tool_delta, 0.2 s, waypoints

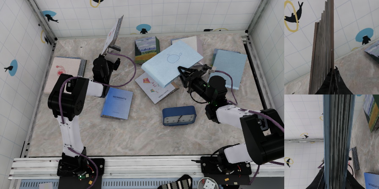R 123 744 527, -63 3 77, 1 100 -3, 19. L -191 800 702, 13 7 99, 89 43 -15, 2. Camera 943, -5 87 49, 100 5 0

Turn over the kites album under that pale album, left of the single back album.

R500500500499500500481 L471508491494496566498
